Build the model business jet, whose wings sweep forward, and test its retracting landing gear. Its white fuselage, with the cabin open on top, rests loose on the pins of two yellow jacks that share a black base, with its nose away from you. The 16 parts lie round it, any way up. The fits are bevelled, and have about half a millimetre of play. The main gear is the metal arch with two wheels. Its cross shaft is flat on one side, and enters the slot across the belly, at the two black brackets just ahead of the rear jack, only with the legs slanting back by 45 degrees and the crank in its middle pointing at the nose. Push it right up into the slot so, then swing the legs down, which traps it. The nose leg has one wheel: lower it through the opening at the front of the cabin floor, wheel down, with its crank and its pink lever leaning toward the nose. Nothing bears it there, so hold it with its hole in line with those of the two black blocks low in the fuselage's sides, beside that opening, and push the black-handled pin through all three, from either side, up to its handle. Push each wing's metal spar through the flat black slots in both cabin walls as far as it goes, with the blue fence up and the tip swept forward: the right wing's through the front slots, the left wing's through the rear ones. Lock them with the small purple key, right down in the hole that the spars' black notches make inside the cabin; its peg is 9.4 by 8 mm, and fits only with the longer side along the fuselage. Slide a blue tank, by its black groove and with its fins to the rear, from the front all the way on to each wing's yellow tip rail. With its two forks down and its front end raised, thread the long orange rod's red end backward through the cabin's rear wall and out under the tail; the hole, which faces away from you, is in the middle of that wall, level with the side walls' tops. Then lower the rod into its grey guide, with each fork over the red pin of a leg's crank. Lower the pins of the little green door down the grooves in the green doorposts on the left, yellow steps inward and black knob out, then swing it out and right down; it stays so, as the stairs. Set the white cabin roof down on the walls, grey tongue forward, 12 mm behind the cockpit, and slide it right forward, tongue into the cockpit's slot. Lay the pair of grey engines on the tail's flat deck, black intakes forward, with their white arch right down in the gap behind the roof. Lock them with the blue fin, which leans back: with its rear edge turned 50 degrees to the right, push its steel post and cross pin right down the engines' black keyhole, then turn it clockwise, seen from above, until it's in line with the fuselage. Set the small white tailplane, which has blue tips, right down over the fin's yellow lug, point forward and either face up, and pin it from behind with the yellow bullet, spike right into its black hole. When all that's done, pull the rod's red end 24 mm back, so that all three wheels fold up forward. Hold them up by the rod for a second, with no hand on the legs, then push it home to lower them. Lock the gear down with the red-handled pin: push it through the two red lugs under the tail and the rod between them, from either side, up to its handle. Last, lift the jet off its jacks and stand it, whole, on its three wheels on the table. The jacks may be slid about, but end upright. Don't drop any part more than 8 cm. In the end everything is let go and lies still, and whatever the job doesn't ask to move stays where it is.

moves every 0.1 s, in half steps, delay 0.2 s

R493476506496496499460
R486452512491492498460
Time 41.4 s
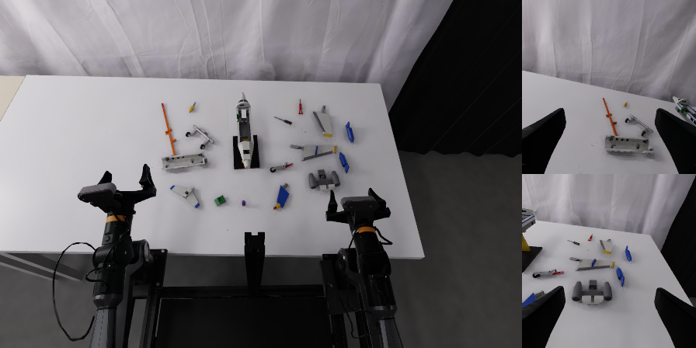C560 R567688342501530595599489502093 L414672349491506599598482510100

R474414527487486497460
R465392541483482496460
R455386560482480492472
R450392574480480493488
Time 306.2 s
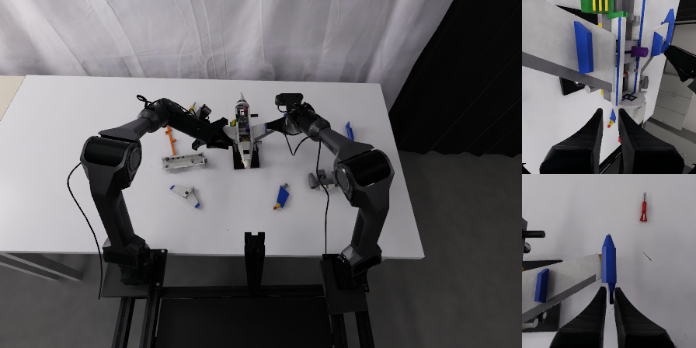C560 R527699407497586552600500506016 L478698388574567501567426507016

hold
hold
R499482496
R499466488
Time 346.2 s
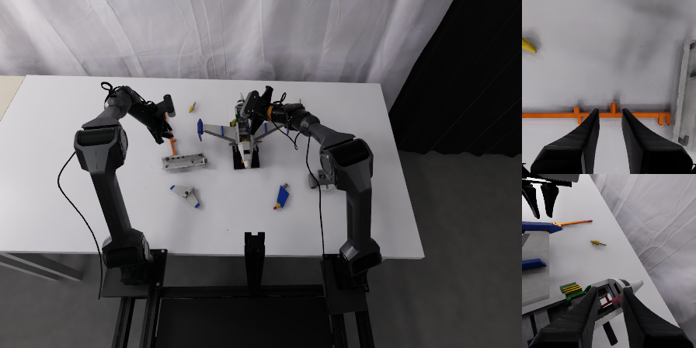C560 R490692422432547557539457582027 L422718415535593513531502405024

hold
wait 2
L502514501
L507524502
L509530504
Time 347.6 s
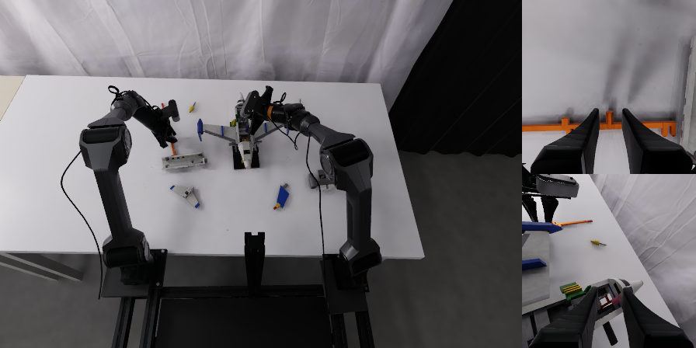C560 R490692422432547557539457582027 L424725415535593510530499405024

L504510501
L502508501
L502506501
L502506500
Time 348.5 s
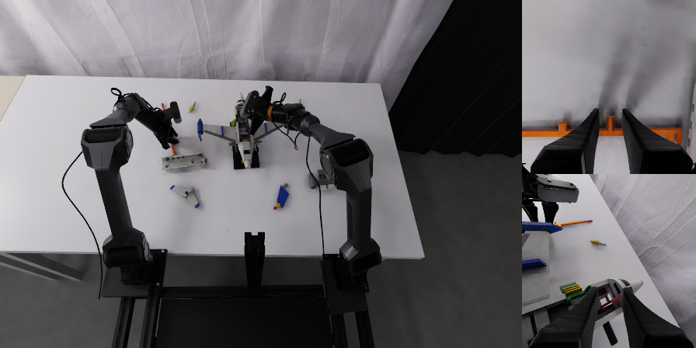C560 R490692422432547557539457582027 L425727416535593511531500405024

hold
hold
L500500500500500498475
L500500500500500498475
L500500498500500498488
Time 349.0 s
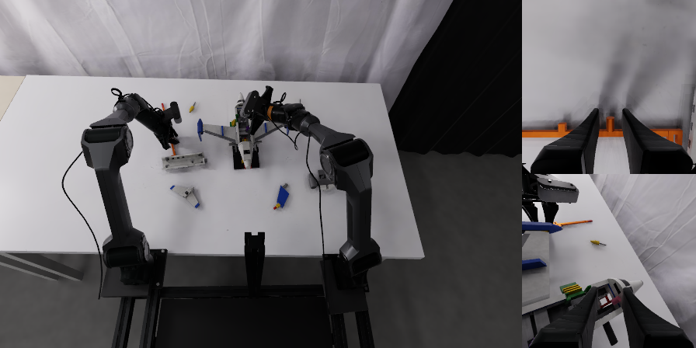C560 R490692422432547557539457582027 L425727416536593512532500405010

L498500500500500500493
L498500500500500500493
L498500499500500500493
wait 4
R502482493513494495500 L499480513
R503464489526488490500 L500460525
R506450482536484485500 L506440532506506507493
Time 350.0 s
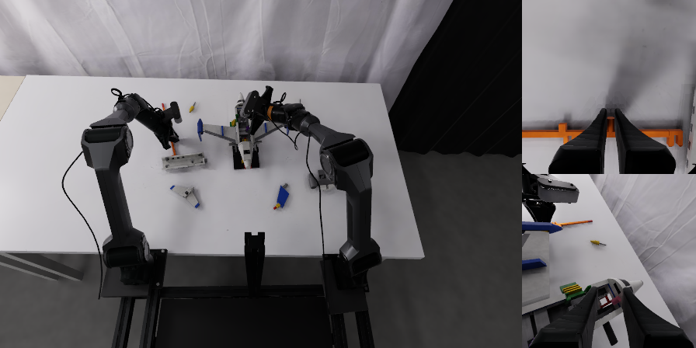C560 R490691422432546557538456581027 L426727416536593512532500405008

R507436480541482484500 L513426528510510514493
R507432478541480484500 L521432511514518523493
R507432476541480482500 L529430501520524530493
R507434476541478484495 L532432494524528533493
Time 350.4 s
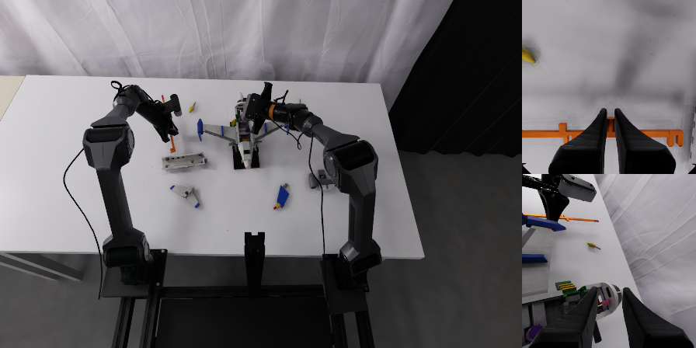C560 R491683420431541560522433571027 L427718420530595514525506403008

R507434476541478484495 L529440493525528535493
R508434475541478484500 L528442495527528537493
R508434475541478484500 L526442498527528537493
R508434473541478484500 L526440498529526534493
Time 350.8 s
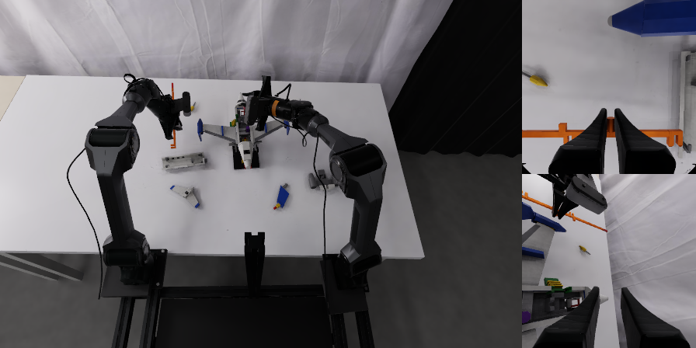C560 R491674418428535560508419557023 L433711418517597519508518402008

R508434471541478484500 L526440498529526534493
R508436471541478484500 L526440498529526534493
R508438471541476482500 L529438499529526534493
R508440471541476482500 L529438499529526534493
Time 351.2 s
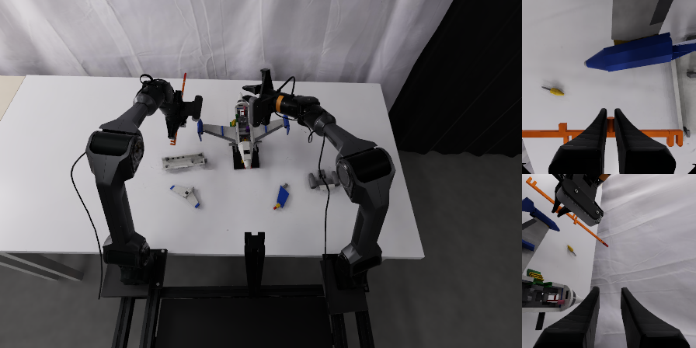C560 R492664415424529559494407538023 L438704416503595530487530406008

R508438473541476482500 L529436499531526534493
R506452480530484489500 L529436499531526534493
R503468485517490494500 L529434499531526534493
R502482489506496499500 L531434499530526532493
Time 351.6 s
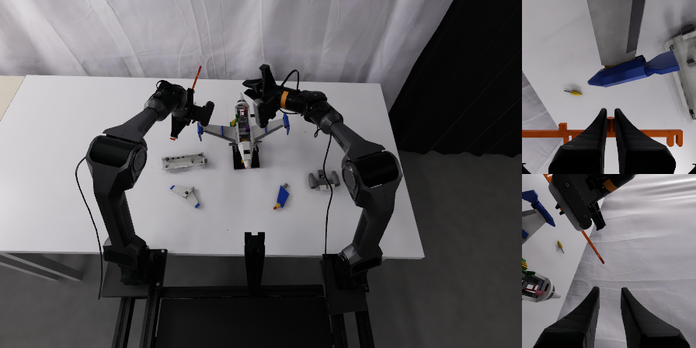C560 R493656412420525555481403516023 L444696414490589544462537415008

R502488493 L531434499530528532493
R502486493 L533432498530528532493
R501486494 L533432500530528532493
R501488494 L533432498532528531493
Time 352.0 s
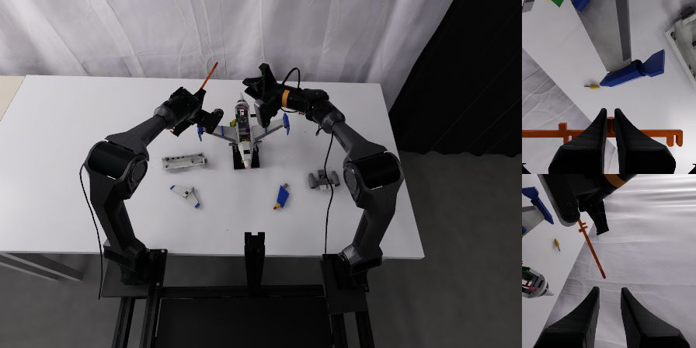C560 R493656411420525555480403514023 L448690413483582555444538426008

R501492496 L534432498532528531493
R501496498 L534432498530530532493
L536430497530530532493
L534430496530530530493
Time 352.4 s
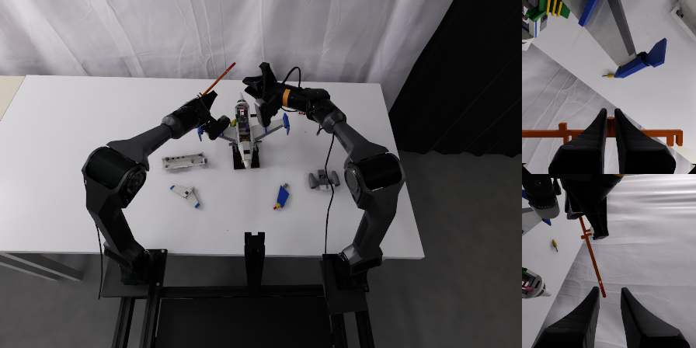C560 R493654411419524554481403514023 L454683411479569569426535442008

L535430494530528530493
L524446496523518519493
L522450497521516518493
L518452498521516518493
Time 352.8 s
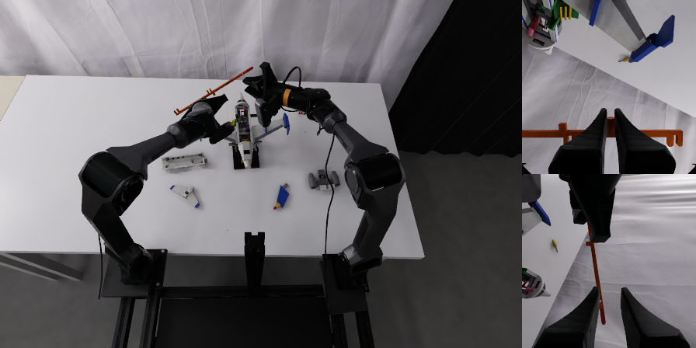C560 R493654411419524554481403514023 L459675410481557580413527460008

L519450495521518518493
L514456497517512512493
L512460499514510509493
L512462499512508507493
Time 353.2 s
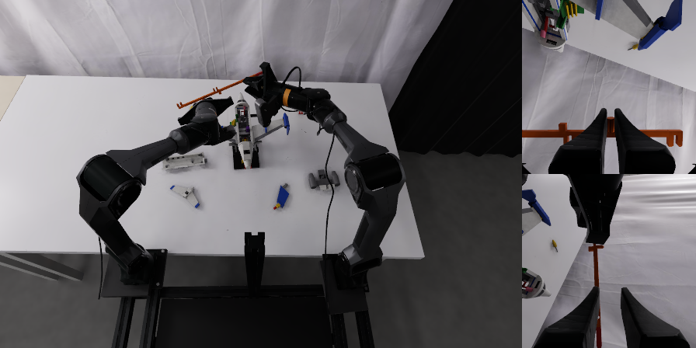C560 R493654411419524554481403514023 L462671409483549586407520470008

L512462497513510509493
L511462495514510509493
L511462495515510511493
L512462497514510509493
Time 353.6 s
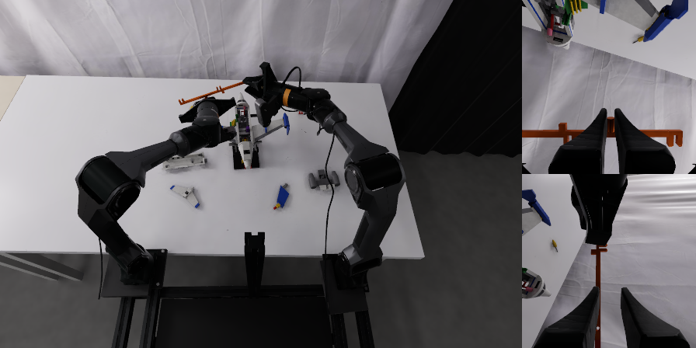C560 R493654411419524554481403514023 L464669409486545588404516476008

L508466498512506505493
L504472499509502502493
L502476500506500499493
L500476500506500499493
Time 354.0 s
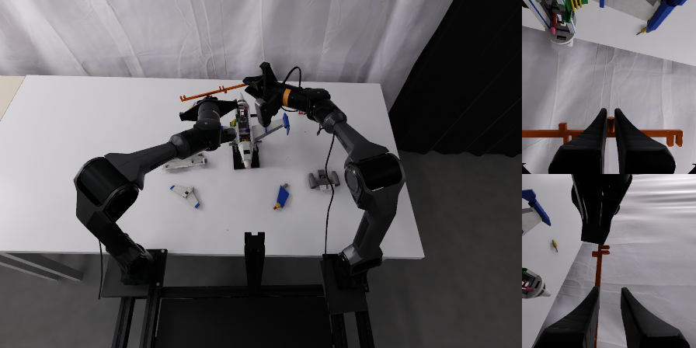C560 R493654411419524554481403514023 L465668408487542590403514480008

L498476500506500499493
L498476500506500499493
L500478500506500499493
L500484500
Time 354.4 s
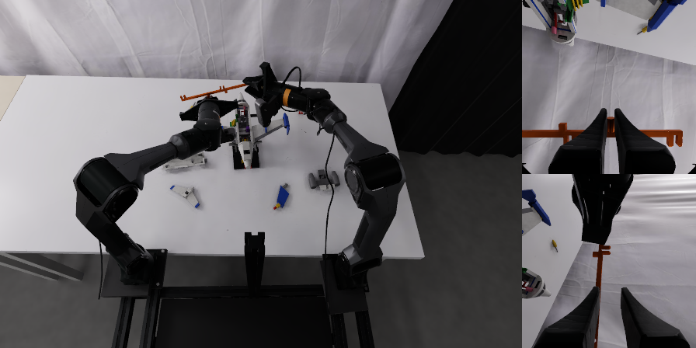C560 R493654411419524554481403514023 L465667408487542590403514480008

L500488502
L499492502
L499496502
hold
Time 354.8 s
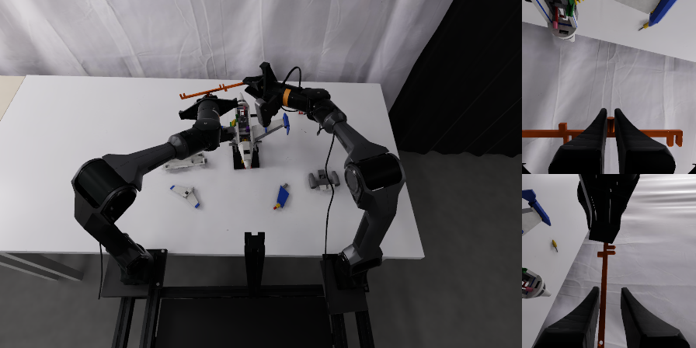C560 R493654411419524554481403514023 L466666408488540591403514480008

hold
hold
hold
hold
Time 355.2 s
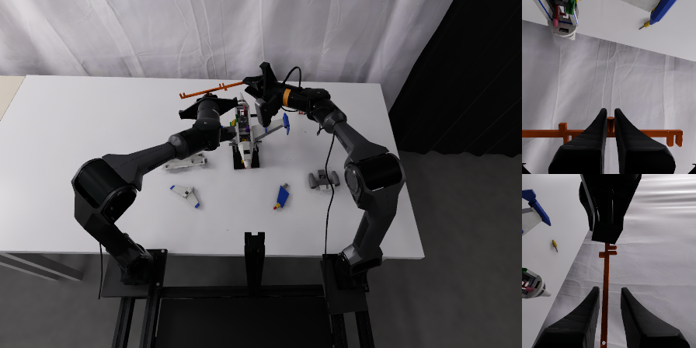C560 R493654411419524554481403514023 L466665408488540591403515480008

R491504506
R482508512500500502500
R482508512
R479512515
R478514518
R479512517
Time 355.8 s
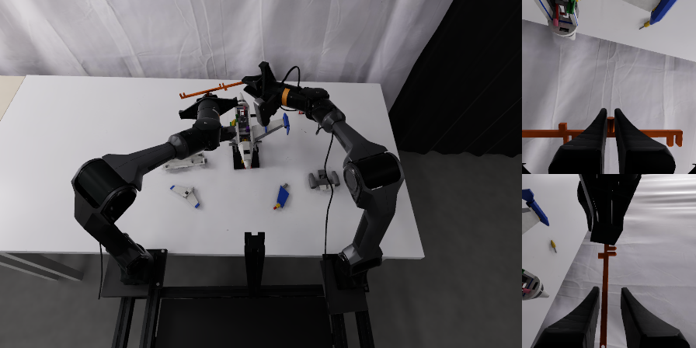C560 R492654411419523554481403513023 L466665408488540591403515480008

R485510516
R487510515
R486512518500504502500
R482514519
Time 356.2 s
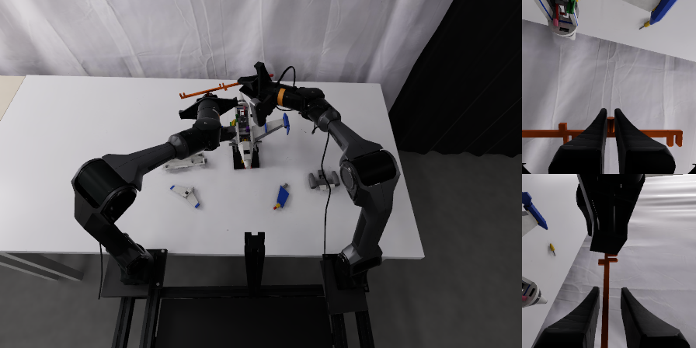C560 R489655412418523553481403513023 L466665408488540591403515480008

R482514519
R487510515
R493508512
R497506511
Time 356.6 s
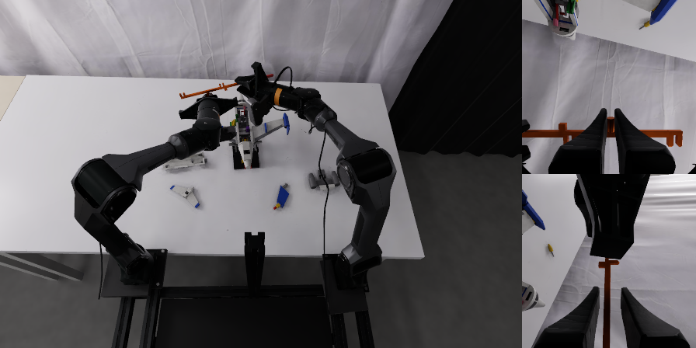C560 R487656413418522553482402513023 L466665408488540591403515480008

R497508511
R497508511
R496508509
R498506507
R499504504
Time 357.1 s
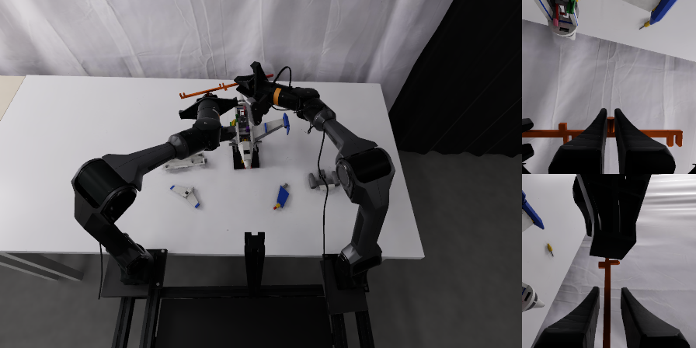C560 R487657414419522554482402513023 L466665408488540591403515480008

hold
hold
hold
hold
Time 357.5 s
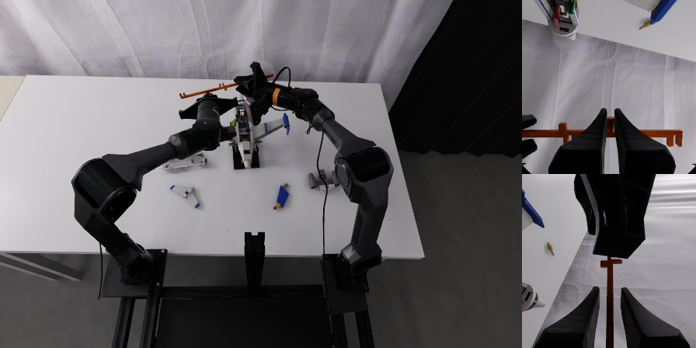C560 R486657415419522554482402513023 L466665408488540591403515480008

R500500500502500500476
R500500500500500500476
R500500500500500500490
R500500500500500500494
R500500500500500500494
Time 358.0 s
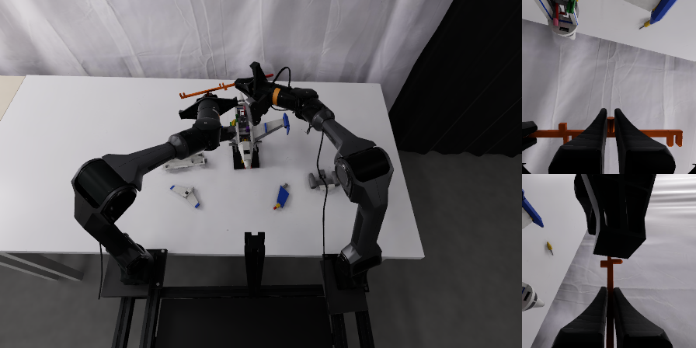C560 R486657415419522554482402513007 L466665408488540591403515480008

R500500500500500500494
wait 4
L500500498500500500514
L500500498500500500510
L500500500500500500507
hold
hold
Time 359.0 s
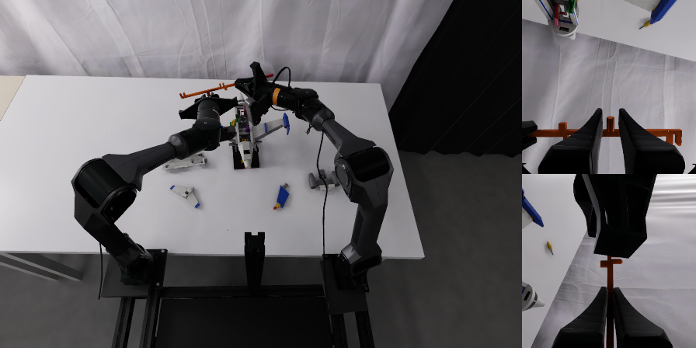C560 R487657415419522555482402513007 L466665408488540591403515480017

hold
L501494487
L503492477
L503490470
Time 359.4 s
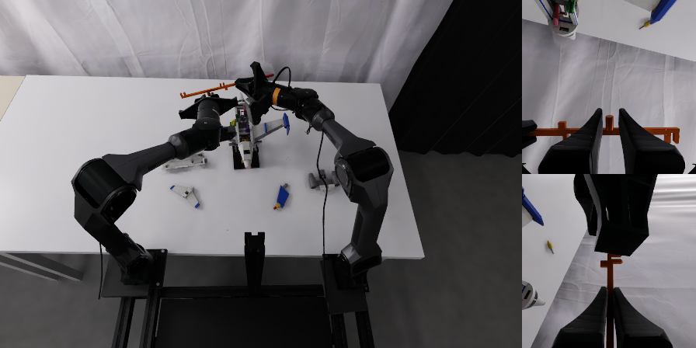C560 R487657415420522555482402513007 L465665408488540591403515480017

L502500475
L501506477
L501508479
L501506477
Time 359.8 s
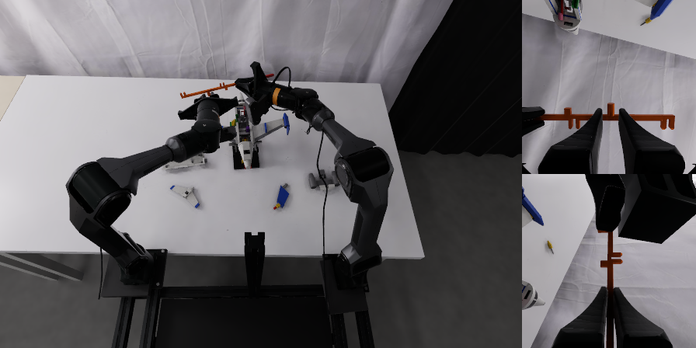C560 R487657415420522555482402513007 L466662405488538592403516480017

L501506477
L501506477
L501506479
L501508485
